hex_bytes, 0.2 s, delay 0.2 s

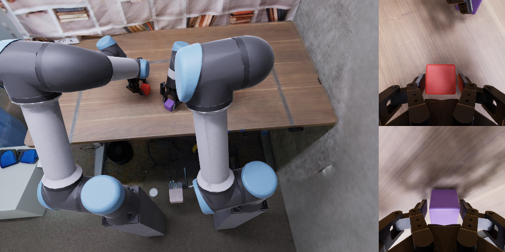R -116 918 625, -25 91 -35, 81 0 -58, 51. L -254 920 723, 40 91 -13, -31 0 -95, 51. Camera 946, -2 88 48, 100 2 0

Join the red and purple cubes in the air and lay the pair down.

8058058117FB7F980292D8057FC7F98018017F492D
